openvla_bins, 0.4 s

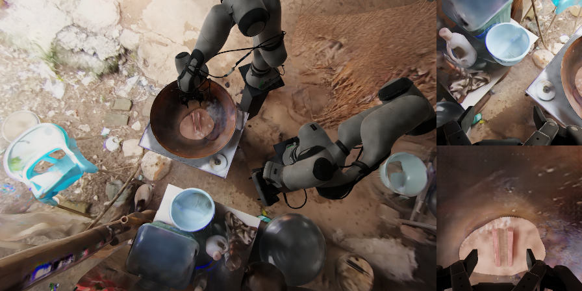R -152 -248 1335, 9 58 81, 99 -17 1, 76. L 155 183 899, -43 33 84, -36 -92 17, 89. Camera 1413, 0 -20 -98

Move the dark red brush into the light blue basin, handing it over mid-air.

128 128 127 128 127 128 218 128 128 128 128 128 128 255
